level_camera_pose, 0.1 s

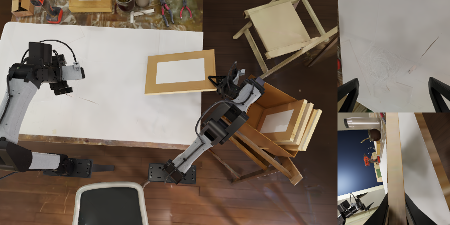R 182 938 386, -72 32 61, 21 95 -23, 17. L -419 847 366, 4 93 37, 19 36 -91, 98. Camera 1039, -1 97 24, 100 1 0
R545735346428532561521595477017 L395712342504593537519536409098

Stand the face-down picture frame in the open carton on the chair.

R549723346431534564527594480000 L395713342503593536519534408098
